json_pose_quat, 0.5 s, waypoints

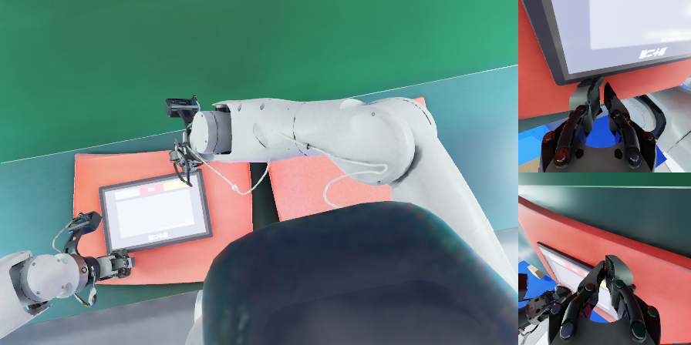R 389 177 35, 4 50 -87, 1 -87 -50, 0. L 180 328 36, 0 -41 -91, 8 -91 40, 0. Camera 188 27 958, 15 -3 -99, -19 -98 0
{"right": {"position": [0.389, 0.177, 0.035], "rotation": [0.259, -0.966, 0.002, -0.019], "gripper": 0.000}, "left": {"position": [0.180, 0.328, 0.036], "rotation": [0.207, 0.977, 0.040, -0.011], "gripper": 0.000}}

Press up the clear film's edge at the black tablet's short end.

{"right": {"position": [0.366, 0.158, 0.032], "rotation": [0.257, -0.966, 0.003, -0.006]}, "left": {"position": [0.198, 0.348, 0.036], "rotation": [0.209, 0.978, 0.024, -0.017]}}
